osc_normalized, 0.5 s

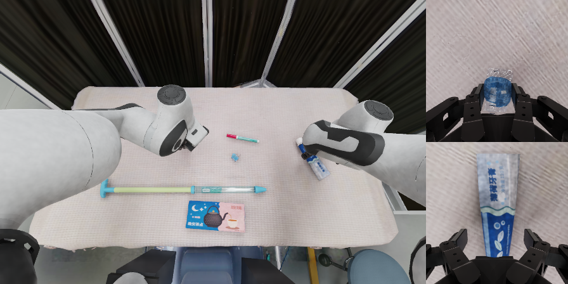R 553 -400 38, -1 -1 -100, -56 83 0, 80. L 546 121 63, 2 1 -100, -81 58 -1, 37. Camera 281 -1 749, 37 3 -93, 8 -100 0

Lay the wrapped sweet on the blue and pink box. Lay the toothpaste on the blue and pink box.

[-0.002, 0.000, -0.040, 0.000, 0.000, 0.000, -0.78, 0.000, 0.000, 0.000, 0.000, 0.000, 0.000, 0.99]
